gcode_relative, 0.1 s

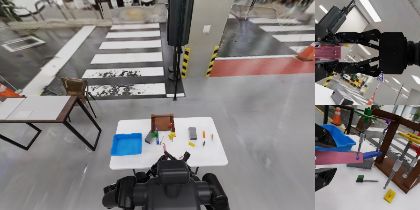R 345 -11 192, 74 50 -45, -13 -55 -82, 39. L 309 5 186, 67 -66 34, -13 -56 -82, 25. Camera -84 47 1376, 65 1 -76, -2 -100 -3

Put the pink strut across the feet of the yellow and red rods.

T1 G91 G1 X1.0 Y0.8 Z-0.3 A0.0 B0.0 C0.0 S34.9
T2 G91 G1 X0.0 Y0.0 Z0.0 A0.0 B0.0 C0.0 S0.0
